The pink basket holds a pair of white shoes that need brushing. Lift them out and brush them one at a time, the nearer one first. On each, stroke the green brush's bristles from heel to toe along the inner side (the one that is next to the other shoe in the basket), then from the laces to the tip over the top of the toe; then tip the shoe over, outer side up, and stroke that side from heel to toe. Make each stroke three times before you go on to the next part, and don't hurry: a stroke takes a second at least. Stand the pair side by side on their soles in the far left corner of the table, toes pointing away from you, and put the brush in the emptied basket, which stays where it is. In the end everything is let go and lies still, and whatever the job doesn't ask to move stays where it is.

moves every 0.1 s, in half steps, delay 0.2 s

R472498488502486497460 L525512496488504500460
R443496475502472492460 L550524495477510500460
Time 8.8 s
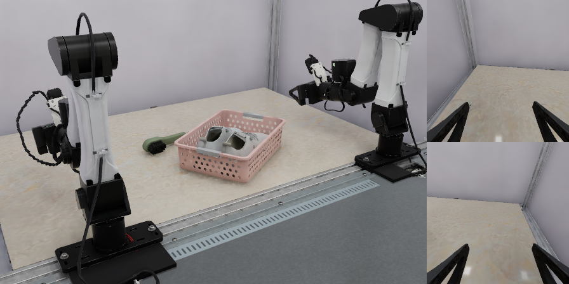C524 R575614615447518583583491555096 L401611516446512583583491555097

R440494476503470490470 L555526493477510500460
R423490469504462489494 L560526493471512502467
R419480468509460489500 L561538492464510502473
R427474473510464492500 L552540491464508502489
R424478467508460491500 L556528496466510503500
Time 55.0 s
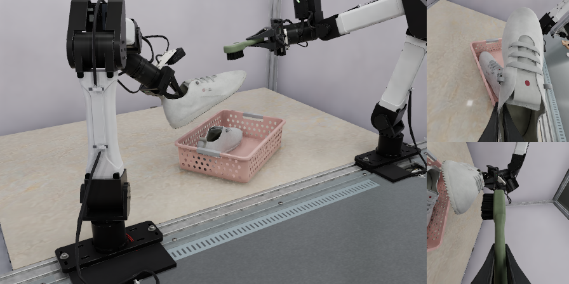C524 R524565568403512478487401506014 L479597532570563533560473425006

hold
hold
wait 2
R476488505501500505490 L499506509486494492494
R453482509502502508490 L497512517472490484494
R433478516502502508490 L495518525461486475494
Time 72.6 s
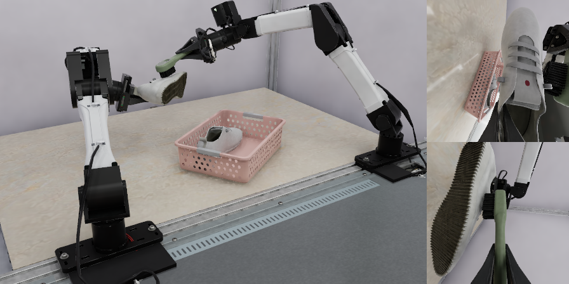C524 R473578589409525466478403489014 L458604558593530523526405519006

R535552595477498503490 L500492504507500500494
R529548580477498503490 L500494504507500500494
R533548582474496508490 L498496503506500501494
R534546580471494513490 L497496505506500501494
R529540568474494513490 L494496503506500501494
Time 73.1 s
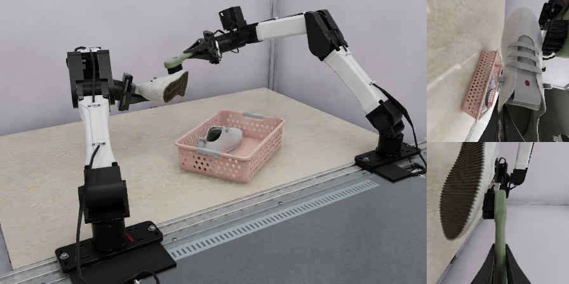C524 R477582605408518464483402495014 L459603558593528522525405519006

R532550572473496507490 L494498503
R533554573469496501490 L494498503
R531554565470496499490 L494498503
R524518549476498493490 L495502501
R518476532481498489490 L495506501
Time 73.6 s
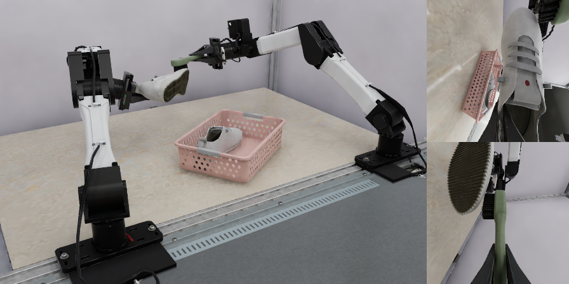C524 R481587618408505461491401507014 L459603558593528522525404516006

R507434500492498490490 L495506501
R499414478497502494490 L496510500
R500452477496504491490 L500518496492500505494
R504470486495506492490 L505520496491500504495
R503468490499506495490 L506520494491502504495
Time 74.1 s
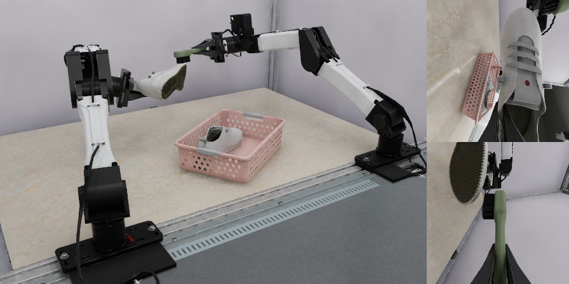C524 R483582623408504460491401512014 L458600559593526525523404513006

R506466494501506498490 L506518494491502504495
R508466498501506498490 L506512494491502504495
R507464500501506498490 L506514494492502505495
R505466499 L503512495494500503495
R505474499 L502510497495500504494
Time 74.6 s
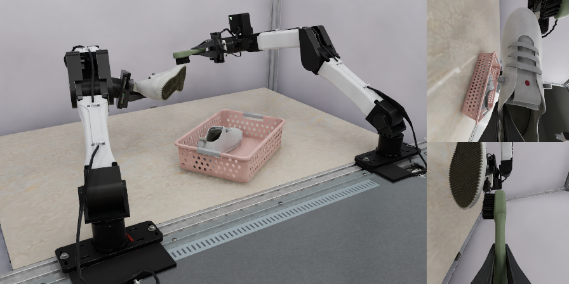C524 R482581622408506460488402514014 L458601559593526524523404514006

R503490499 L499508497
R500506500
R498516503 L499494502
R498516503 L501494503
R499512502 L500492500
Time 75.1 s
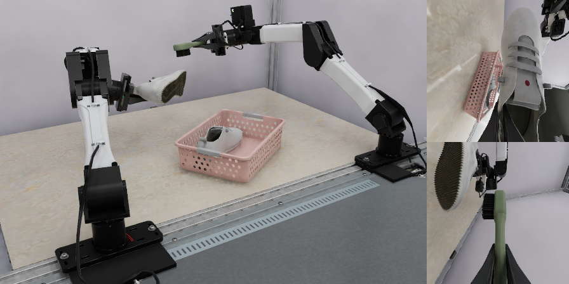C524 R483576621408506462489401512014 L458604559593528523525405518006

R499510502 L500492500
R499510502 L500492500
R499510502 L501492498
R499510502 L501492498
R499510502 L501492498
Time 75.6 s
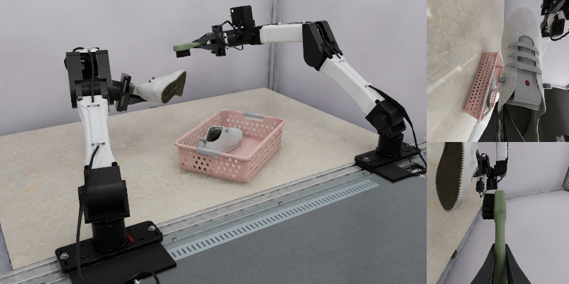C524 R483577621408506462488402513014 L457604559593529524525405517006

R499510502 L500490500
R499510502 L500488500
R497508501 L500488500
R497508501 L500488500
R497508501 L500490500
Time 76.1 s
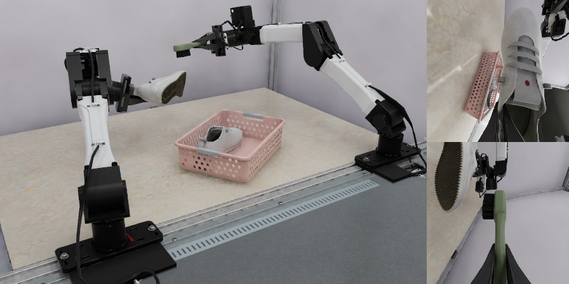C524 R483577621408506462488402513014 L457604559593529524525405517006

R499508502 L500494500
R499508502
R499504502
hold
hold
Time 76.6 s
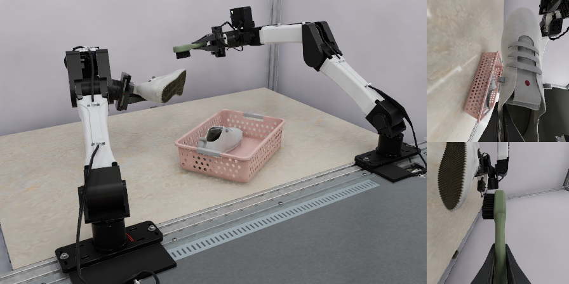C524 R483578622408506462488402514014 L458603559593529524525405516006

R501492498
R501490498
R501490498
R501492498
R501490498
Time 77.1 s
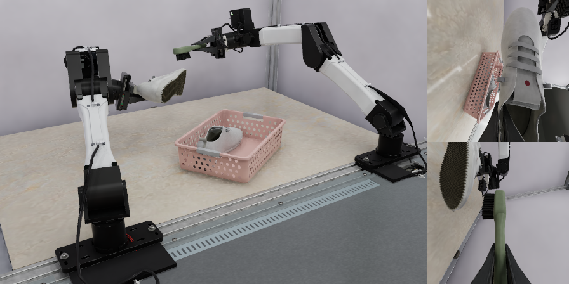C524 R483579622408506462487402514014 L458603559593529524525405516006

R501492498
R501492498
R500492493504500505490 L478504494499496513495
R501494487504498509490 L453508489499490530495
R502490480506498513490 L431514483497486545495
R504476474505498515490 L411518482496482554495
R505442468514496520490 L394526486496478558495
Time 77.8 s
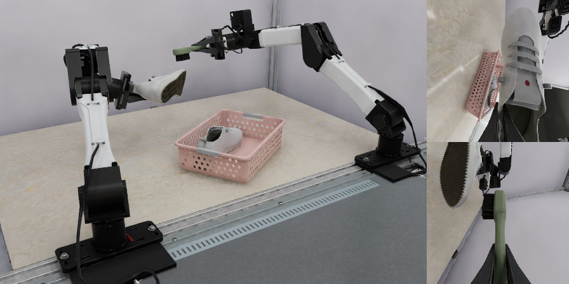C524 R483581622408505462489401513014 L457603558591534524530406517006

R507412465520496526490 L389544488490476559495
R510406464521496527490 L391554484487476557495
R511416465518496525490 L393552485489476558495
R510432467515496523490 L391544484490476557495
R508444467511498521490 L386534484491474558495
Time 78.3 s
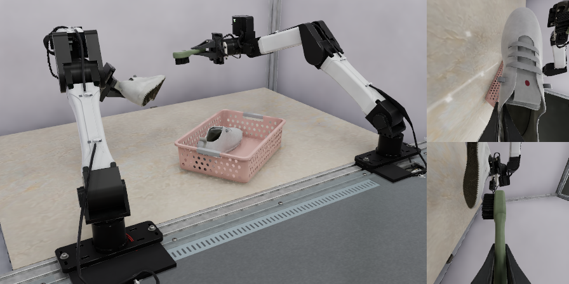C524 R483579618408499460499400506014 L439603554571562534558421522006

R508448467512498519490 L383528486493474559495
R508444467512500519490 L381528485495474560495
R508436467514500520490 L378530486495472560495
R510434467513500522490 L375530487495472560495
R509436468513500522490 L371526487494470561495
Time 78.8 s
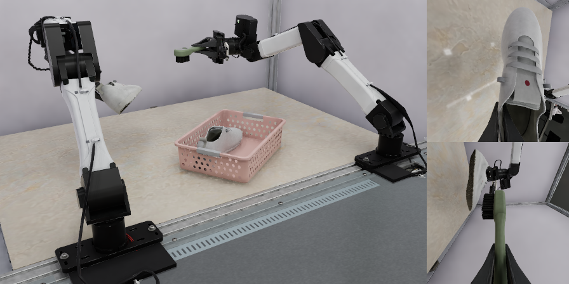C524 R483578614410494457507400500014 L424604550548579539574440530006

R508440470511500521490 L367522489496470562495
R508442470511500521490 L366520486497470563495
R508442470511502521490 L366516486499470564495
R507444472511502521490 L364512487500470567495
R507444472511502521490 L358506488500470570495
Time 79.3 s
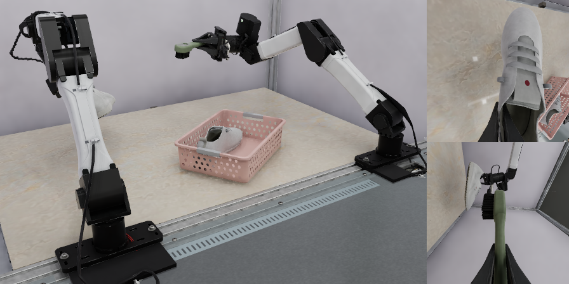C524 R484573610412487454518402492014 L407606547518590540585465540006

R506440474511502521490 L359504491500472570495
R507444476509502519490 L359504491503472569495
R505448480508502518490 L371510494505474563495
R503450483505504515490 L382516495506476557495
R503456488503504511490 L401528502508478546495
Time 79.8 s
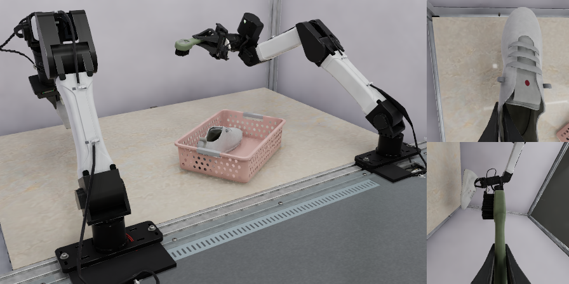C524 R485569605415483451528405484014 L391608543487591539587492549006

R501460491499504509490 L420542506508482537495
R500462496499504506490 L436554506507484527495
R501464498499506506490 L447556508506486522495
R500466500497506505490 L449548507505486519495
R500466500497506505490 L451548508504486516495
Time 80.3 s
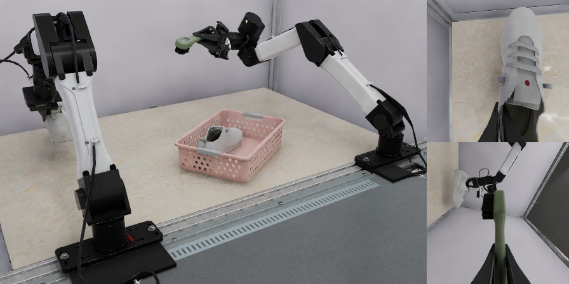C524 R485567603416481450532407481014 L383617542474589538585503552006

R500466500497506505490 L456552504501486514495
R500466500497506505490 L458558501499486513495
R500468500497506505490 L459560499497486512495
R501474503496504502490 L462562498497486510495
R500486504 L462562498497486510495
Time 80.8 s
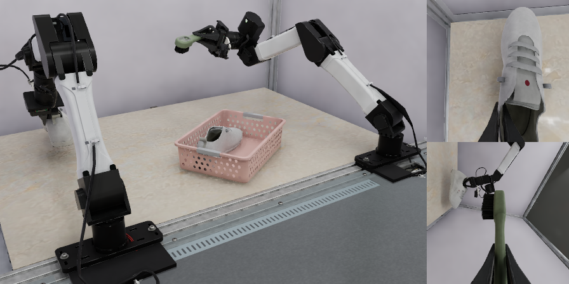C524 R485566603416480450533408481014 L383620543472588540585503552006

R499500506 L462556498498486511495
R497510505 L463552499498486511495
R497510505 L462550501499486509495
R498512503 L462554501499486509495
R498512503 L465558500499486509495
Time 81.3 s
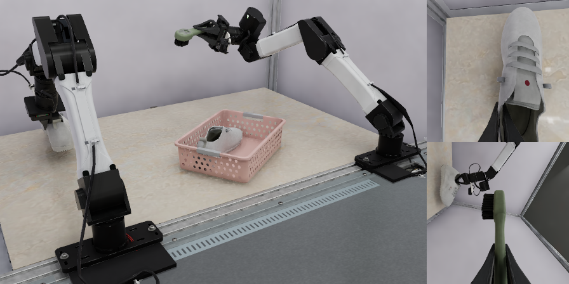C524 R485562603415478451535408481014 L383623543473588539585503552006

R498510503 L466556499499486509495
R498510503 L467550497498486508495
R498510503 L466546499499486509495
R499508502 L465542500499486509495
R499508502 L465542500499486509495
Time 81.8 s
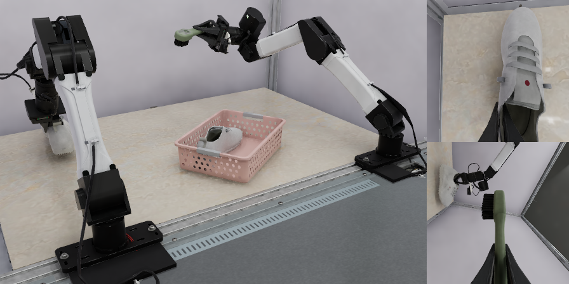C524 R485562603415478452534408482014 L383625543473588539585503552006

R499508502 L466542499499486509495
R499506502 L467538497499486509495
R497506501 L472522497499488509495
R498506499 L476500505504492509495
R498506499 L484496504502494508495
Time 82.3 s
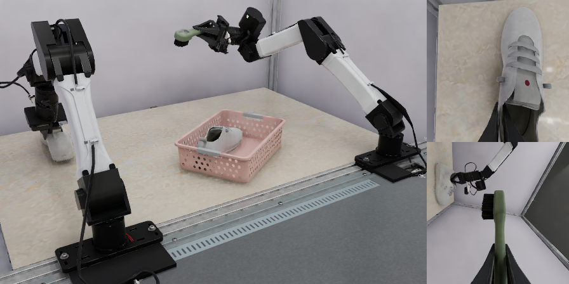C524 R485562603415478452534408482014 L381631542472589537584504555006

R499506502 L494494503
R499506502 L499494502
R499506502 L503496502
R498506499 L506496501
R498506499 L506498501
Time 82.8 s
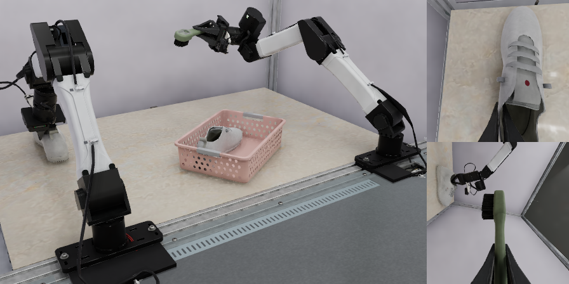C524 R485562603415478452534408482014 L378631543466587536581507558006

R500506500 L506498501
R499506502 L506498501
R499504502 L506498501
L504498500
L504498500
L503498499
hold
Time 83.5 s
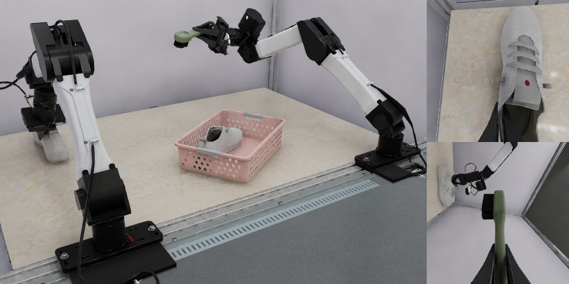C524 R485563603415478452534407482014 L378631543466587536581507558006

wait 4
L500496500500502500517
L500496500500502500517
L500498500500500500515
L503498499
hold
hold
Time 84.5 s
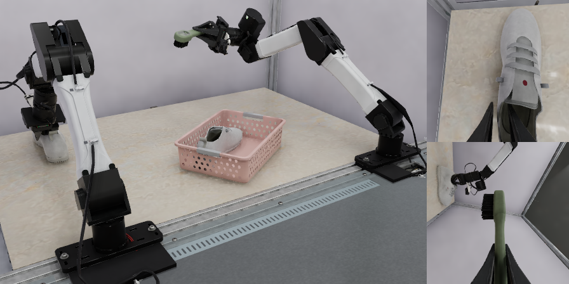C524 R485563603415478452534408482014 L378631543466587537581507558022

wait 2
L511456486
L520414470501502498500
L547406467499510497500
L569418469499518497500
L581458476494524494500
L598502476487530490500
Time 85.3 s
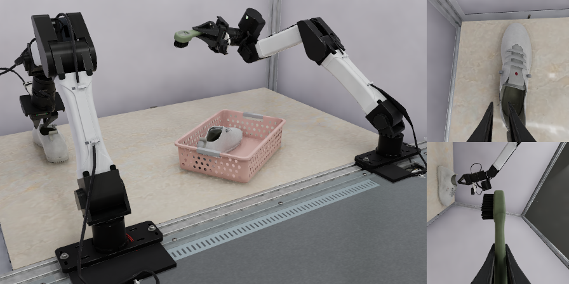C524 R485563603415479451534408482014 L380615540465584541582506557022

L605522479486532489500
L598524479490530489500
L597514481493530491500
L597508485497530494500
L600510487497532494500
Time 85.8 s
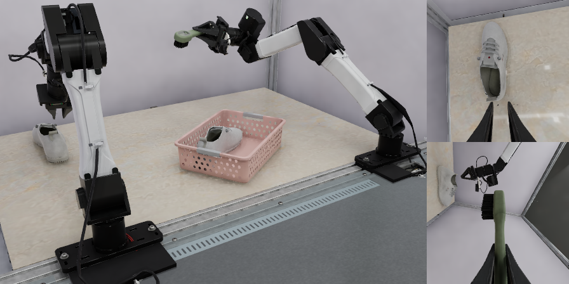C524 R485563603415479451534408482014 L396613537474586544590505544022

L606514486495532492500
L603514487495532492500
L601516486495530492500
L573516487495522492500
L575518484494522494500
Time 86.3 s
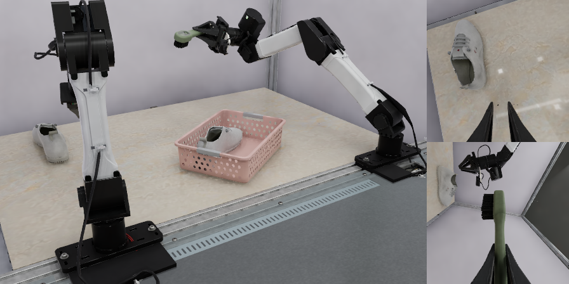C524 R485563603415479451534408482014 L414611534484586548596503527022

L578518481492524493500
L595520477491528492500
L577516483492524493500
L577516480492522493500
L579518477491524492500
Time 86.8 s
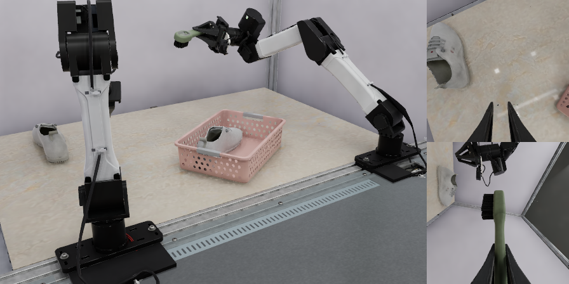C524 R485563603415479451534408482014 L429610532493586550599501513022

L594520474490528494500
L576520478490522494500
L575520479491522495500
L577522480490522494500
L589522478491526492500
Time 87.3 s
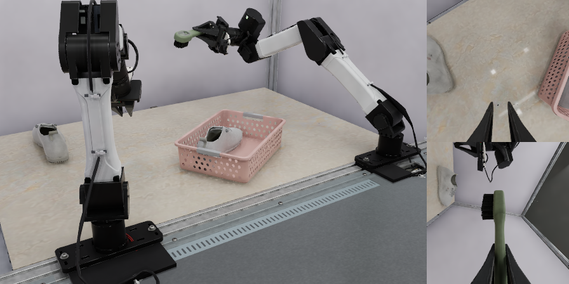C524 R485563603415479451534408482014 L443609530501586551600499499022

L602522481491528492500
L600522480491528492500
L596522483492526493500
L598524484492526493500
L598528488492526493500
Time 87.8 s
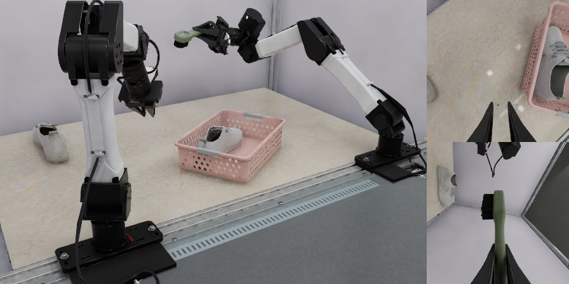C524 R485563603415479451534408482014 L459608529511586550598497482022

L600528492493526491500
L599532493493526491500
L600536496492526493500
L594536498492524493500
L572532501491518495500
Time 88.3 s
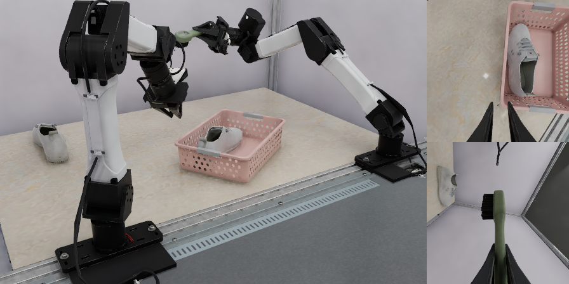C524 R485563603415479451534408482014 L479609526523585547593495463022

L561524503494514494500
L554518506496512495500
L555514509497512494500
L553512508497512494500
L545512510496510495500
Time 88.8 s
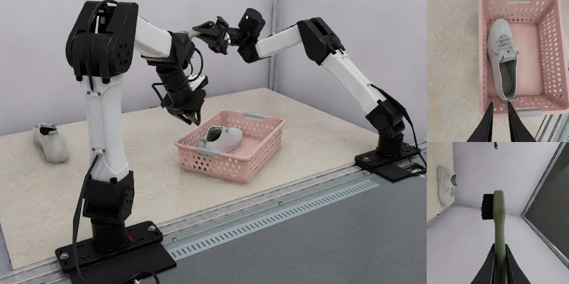C524 R485563603415479451534408482014 L489613523529586542588493453022

L539512509496508495500
L536514510496508495500
L535516507495506497500
L535514507495508497500
L537514508498508496500
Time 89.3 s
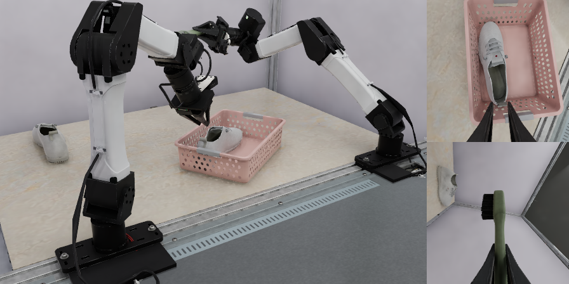C524 R485563603415479451534408482014 L494613523532586540586492450022

L527512509498506496500
L521514508
L518514508
L517514507
L517516507
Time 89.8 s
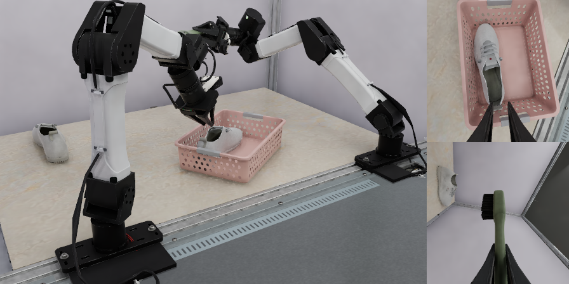C524 R485563603415479451534408482014 L497613523533586540585492447022

L517514507
L515512506
L510504506
L505498503
L501496503
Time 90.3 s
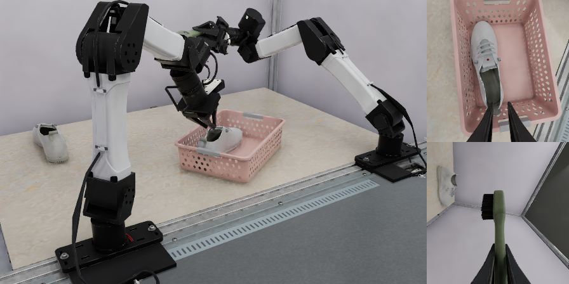C524 R485563603415479451534408482014 L498615524534586537584490447022

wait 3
L507516509500496500500
L516532516
L521544524503496499500
L520552526
L515548523
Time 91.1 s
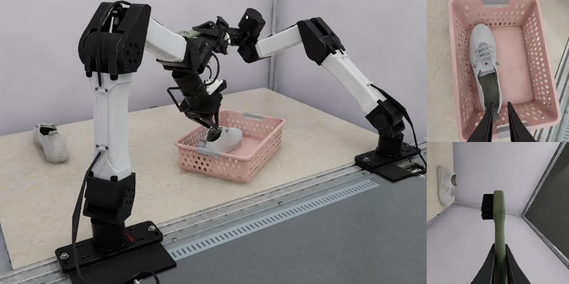C524 R485563603415479451534408482014 L501618526535586537584489447022

L509546517
L504544509
L498536503
L492538498497496505500
L490540494496496507500
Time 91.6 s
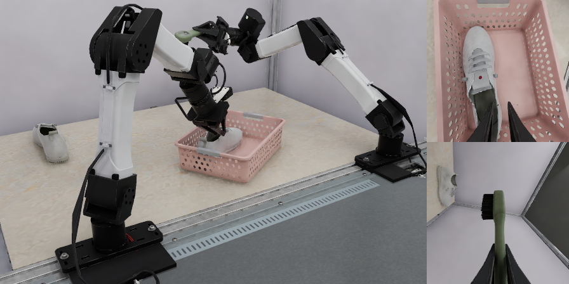C524 R485563603415479451534408482014 L505623530537584540584488446022

L491544492493496508500
L490546489493496508500
L490546489493498508500
L490542489495498509500
L488538488495498509500
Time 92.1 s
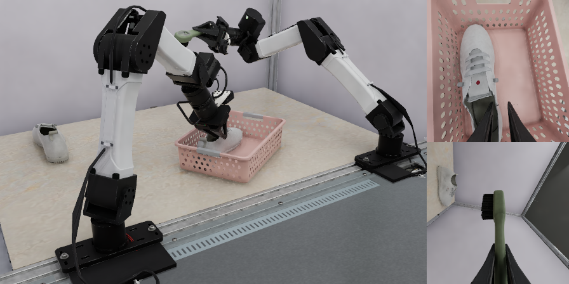C524 R485563603415479451534408482014 L506626531537584539584488447022

L487534487496498507500
L487530487496498507500
L485528486496498507500
L485528486495496509500
L484528484495496509500
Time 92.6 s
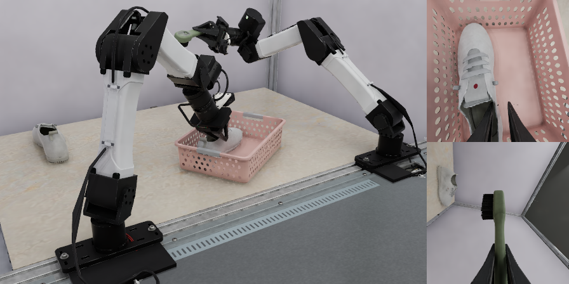C524 R485563603415479451534408482014 L506627532537584539584488447022

L485524486496498507500
L490518489497498505500
L495506497
hold
hold
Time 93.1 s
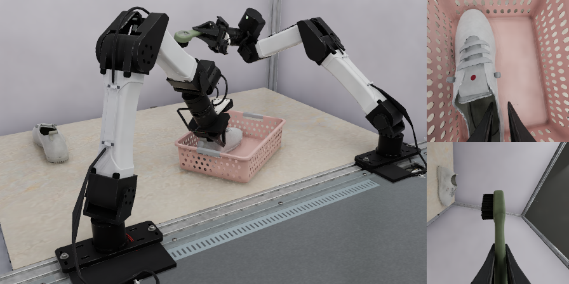C524 R485563603415479451534408482014 L504631530534586538585490448022

hold
hold
L503498499500500500478
L503498499500500500478
L502498501500500500490
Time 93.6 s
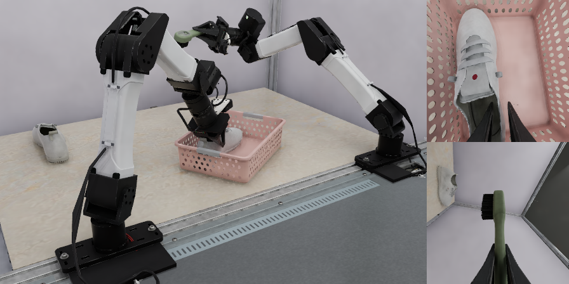C524 R485563603415479451534408482014 L504631530533586538585490448016

L500498500500502500495
L500498500500502500495
L502498501500502500495
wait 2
R499504497 L510474503500500500495
R498506499 L523448504
R498506499 L527422502
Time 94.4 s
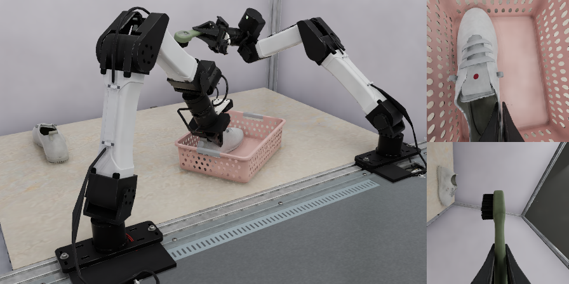C524 R485563603415479451534408482014 L504631530533586538585490448006

R498506499 L528398503
R498506499 L520388502506496497495
R500506500 L508382498506496497495
R500506500 L500372496508496495495
R500506500 L498360496509496496495
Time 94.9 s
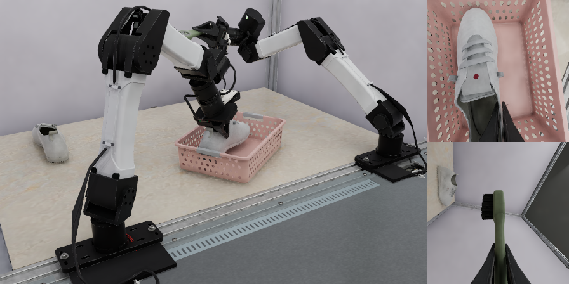C524 R485563603415479451534408482014 L508623528532589533584489447006

R500504500 L497354498511496493495
R500504500 L497356498511496493495
R504492493502502504490 L493362496509496489495
R507482488505502508490 L490364497506496482495
R513468475509502512490 L479368499504496474495
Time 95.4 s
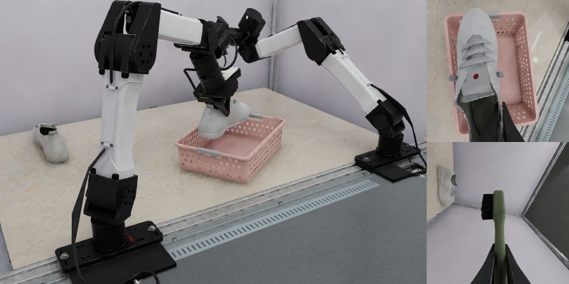C524 R485563603415479451534408482014 L508606527532589533585489448006

R517444464512504519490 L472372497501494466495
R521436449515504523490 L450382498500490461495
R524432444515504525490 L441388498498486460495
R524436444514504524490 L436392495498486457495
R524444447510504522490 L437394493498486457495
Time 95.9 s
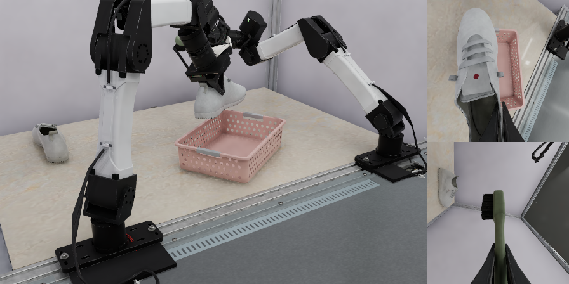C524 R486564598416478451536409480014 L504592528540586531585478452006

R525450450507504523490 L437398493496486456495
R525448450506504522490 L436400490496486456495
R525446450506504522490 L440408492493488456495
R525444450506504522490 L442418491492488458495
R525446450507504523490 L445422491490488457495
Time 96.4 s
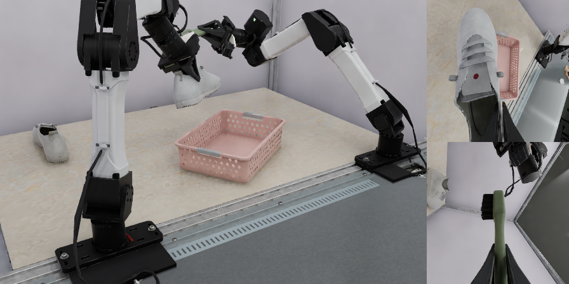C524 R489560588418474449543413477014 L489584529551581529585458468006

R524452451507506523490 L447432495488490458495
R518464455506508522490 L449434496488490458495
R510474455505508519490 L450436498489492459495
R502480453506508517490 L457436498496494463495
R498484452505510515490 L464434498500494468495
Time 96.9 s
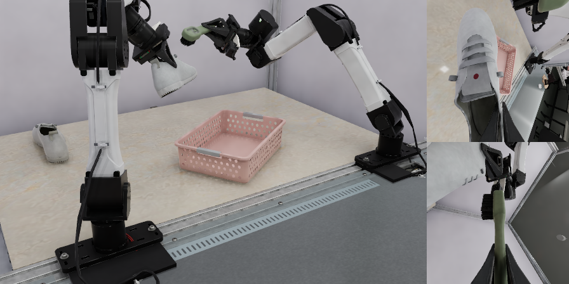C524 R492556578421469447549417474014 L475575530561574529579441484006

R492486447504510514490 L477442500505498475495
R491484444503510511490 L486450501508500479495
R492480463501510510490 L498458499510502483495
R493482468500510507490 L502462497509502485495
R495482476501510505490 L505464499510504487495
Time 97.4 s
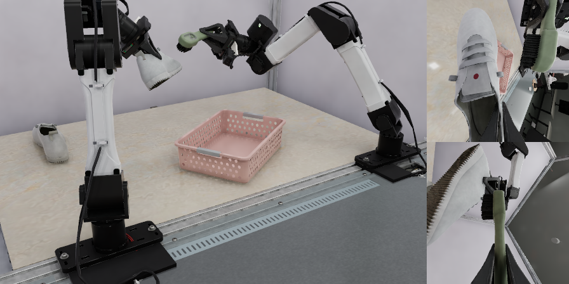C524 R491558566422467447553420472014 L466571532565569531574434492006

R495486474500508504490 L505464499510504487495
R495484476498506503490 L505464499510504487495
R497484477 L504464498512504488495
R500486484 L504462498512504488495
R501484487499504502490 L505466499512502488495
